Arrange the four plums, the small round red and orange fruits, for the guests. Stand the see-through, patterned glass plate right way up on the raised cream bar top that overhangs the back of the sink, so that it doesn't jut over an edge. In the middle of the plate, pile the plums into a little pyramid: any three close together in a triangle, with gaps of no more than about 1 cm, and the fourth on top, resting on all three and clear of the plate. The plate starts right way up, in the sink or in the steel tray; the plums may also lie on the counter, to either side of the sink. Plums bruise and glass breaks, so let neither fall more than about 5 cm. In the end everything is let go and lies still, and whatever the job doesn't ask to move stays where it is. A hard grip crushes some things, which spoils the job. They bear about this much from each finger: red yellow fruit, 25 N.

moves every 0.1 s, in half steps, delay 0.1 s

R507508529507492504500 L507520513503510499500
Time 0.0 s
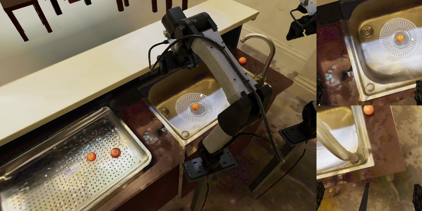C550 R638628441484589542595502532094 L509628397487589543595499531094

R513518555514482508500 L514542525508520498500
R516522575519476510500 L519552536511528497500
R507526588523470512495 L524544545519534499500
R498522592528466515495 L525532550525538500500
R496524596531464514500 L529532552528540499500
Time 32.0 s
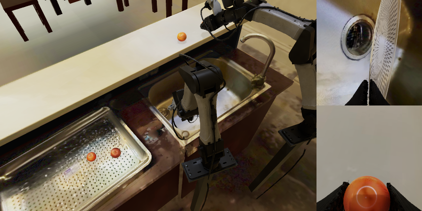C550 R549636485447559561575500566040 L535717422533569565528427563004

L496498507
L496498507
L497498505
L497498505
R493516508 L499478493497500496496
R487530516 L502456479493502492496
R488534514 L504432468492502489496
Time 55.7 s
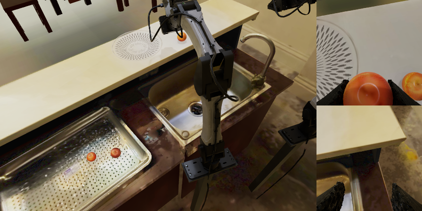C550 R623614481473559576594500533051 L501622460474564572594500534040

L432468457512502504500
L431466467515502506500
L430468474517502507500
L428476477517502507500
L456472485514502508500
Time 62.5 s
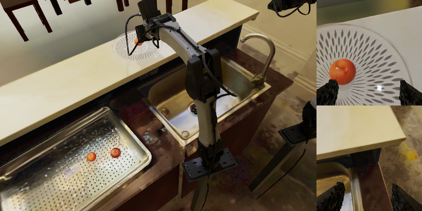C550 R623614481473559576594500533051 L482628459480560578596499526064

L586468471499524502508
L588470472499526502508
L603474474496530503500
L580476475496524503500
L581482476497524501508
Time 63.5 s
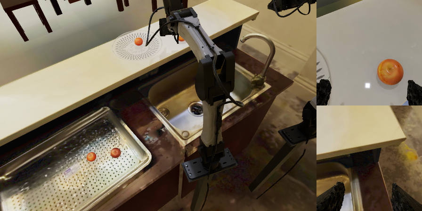C550 R623614481473559576594500533051 L512624461502559580600498499079

L530506496501510503500
L527504501503510504500
L523502503503510504500
L519500503503508504500
L516502504503508504500
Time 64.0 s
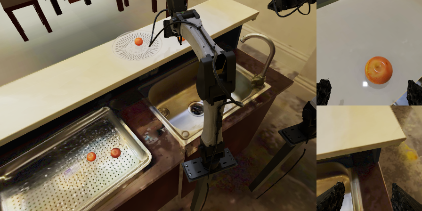C550 R623614481473559576594500533051 L516626462506560580600498494079

L517508507501508503500
L517514507501508503500
L515518506499506502500
L510518503499506502500
L508514502
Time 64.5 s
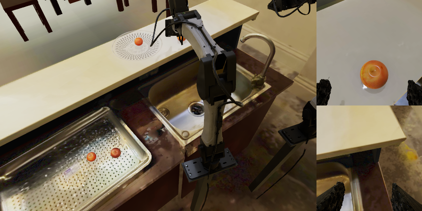C550 R623614481473559576594500533051 L518627463507559581600498493079

L504510500
L505510498
L505510498
L506510497
L506508497
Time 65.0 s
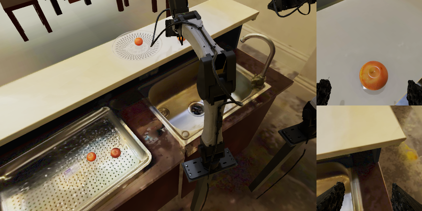C550 R623614481473559576594500533051 L518627463507559581600499492079

L505506498
hold
hold
hold
hold
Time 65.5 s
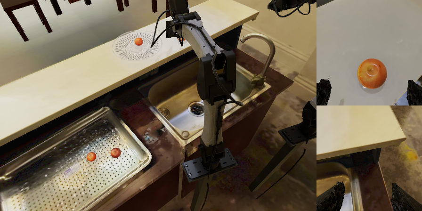C550 R623614481473559576594500533051 L519628463508559580600499491079

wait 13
L501508512
L503522524504498502500
L505538532
L503554536
L496556537497496501500
L491558538497494501500
L489552533496492500495
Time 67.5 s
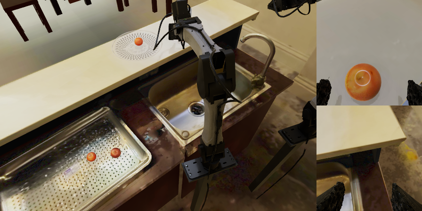C550 R623614481473559576594500533051 L522634467511558581599500487079

L489546528496492500495
L488534523497492501495
L486528517497492501495
L486524513496492500495
L486524509496492500495
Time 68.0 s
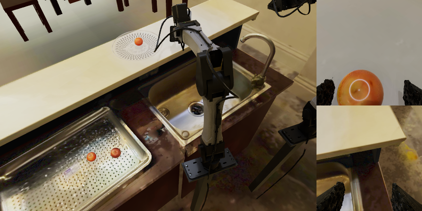C550 R623614481473559576594500533051 L523639471511558581599500486071

L486524509496492500495
L486522509496490500495
L487522507496490500495
L488520505494492499495
L492514502496494500495
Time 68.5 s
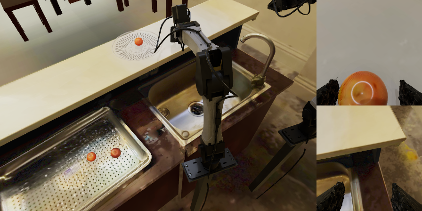C550 R623614481473559576594500533051 L522641472509559580599500489061

L495506502498496499495
L498498499500498500495
L498496499500500500495
L501498498500500500495
L501496498500502500495
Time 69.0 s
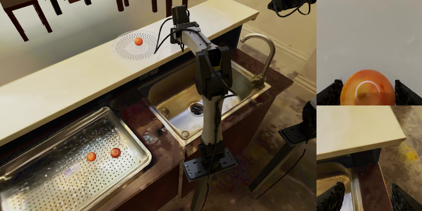C550 R623614481473559576594500533051 L521642472508560580600499491052

L501496498500502500495
L501498498500502500495
L501498498500500500495
L500498500500500500495
hold
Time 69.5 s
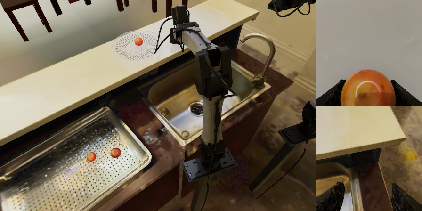C550 R623614481473559576594500533051 L521642472508560580600499491046

hold
hold
L501482494497500501508
L503466490494500499500
L488440475
L475422462
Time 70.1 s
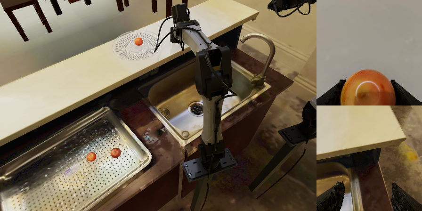C550 R623614481473559576594500533051 L521639471508561579600499491046

L457436449
L442446439495502497500
L439446435496506498500
L445442434500508500500
L451440435504508500500
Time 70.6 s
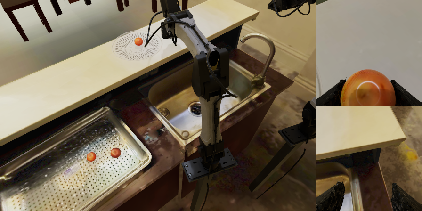C550 R623614481473559576594500533051 L509631464505563577600498496046

L453444436504508500500
L451440435506508501500
L448432436510508503500
L448438436510508503500
L474450452508510502500
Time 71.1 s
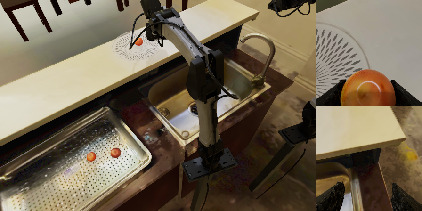C550 R623614481473559576594500533051 L493626455502564577600497499046

L475456454508510502500
L467460455508510502500
L454462450511508501500
L463468459508506502500
L461482467506506501500
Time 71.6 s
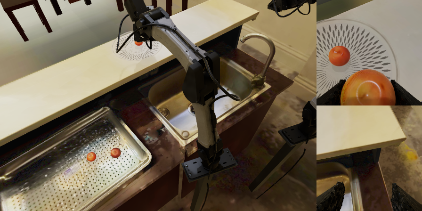C550 R623614481473559576594500533051 L481621446499562578600499502046

L456488472505506498500
L443494471505504498500
L449500472
L454518489504504497500
L463524510505506498500
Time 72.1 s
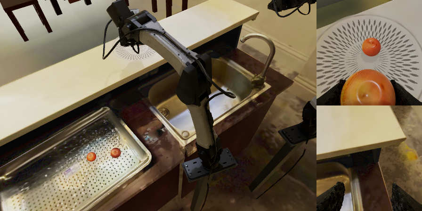C550 R623614481473559576594500533051 L468621440495561579600499507046

L461528518507506499500
L466520520508508502500
L476514523510508503500
L490508527509508505500
L499504531511508506500
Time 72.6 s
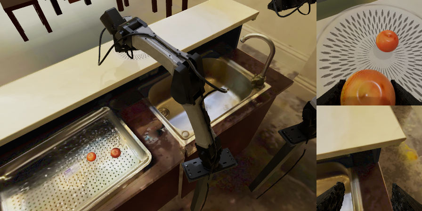C550 R623614481473559576594500533051 L462628442495562578600498508046

L502508530508508502500
L504516530506508501500
L505518528504508500500
L505518525504506500500
L505520525504506497500
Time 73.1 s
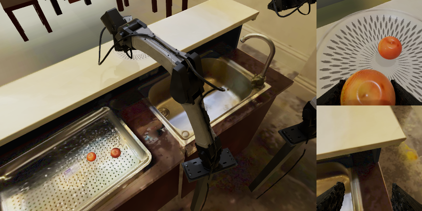C550 R623614481473559576594500533051 L462629445495560580600500507046

L505522525
L503518520
L503514515
L503508511
L503508511
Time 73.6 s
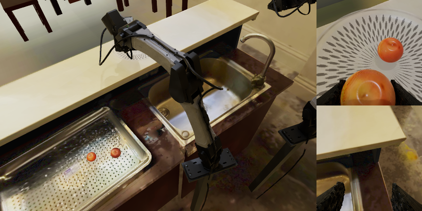C550 R623614481473559576594500533051 L461631447496560580600500506046

L504508509
L504508509
L504508509
L505506507
L506504506
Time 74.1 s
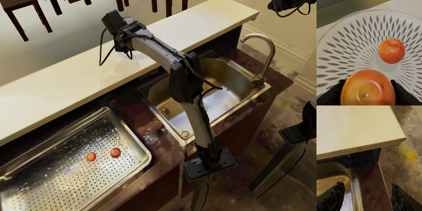C550 R623614481473559576594500533051 L461631448496560580600500506046

L505500503
L504498502
L502496501
L502498501
hold
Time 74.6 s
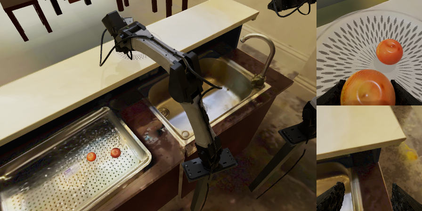C550 R623614481473559576594500533051 L462632449497559581600498504046

hold
L501508507
L502516517501498503500
L505526521
L505530521
L496516512
L491506509502494505500
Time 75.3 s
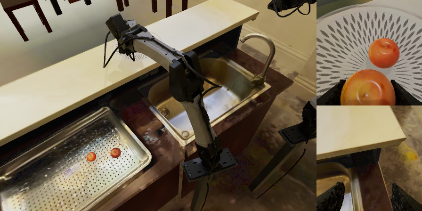C550 R623614481473559576594500533051 L465637452500559581600497502046

L490508506500494504500
L491510504498494504500
L491510504497494505500
L490512506497494505500
L488514505495494504500
